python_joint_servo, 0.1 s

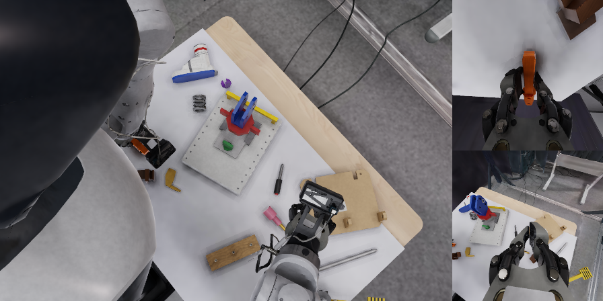R joints -98 -21 59 -125 -39 23 5, 374 -204 249, 80 37 -47, 42 -91 0, 0. L joints 2 -107 92 -100 -25 20 4, 170 219 14, 0 9 -100, -99 -13 -1, 19. Camera 142 -192 1115, 17 20 -96, 76 -65 0
right.servo_j([-1.706, -0.371, 1.029, -2.188, -0.687, 0.394, 0.088])
right.gripper.move(0.000)
left.servo_j([0.032, -1.863, 1.604, -1.745, -0.436, 0.343, 0.072])
left.gripper.move(0.019)

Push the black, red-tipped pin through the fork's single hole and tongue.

left.servo_j([0.004, -1.862, 1.596, -1.777, -0.438, 0.346, 0.081])
left.gripper.move(0.000)
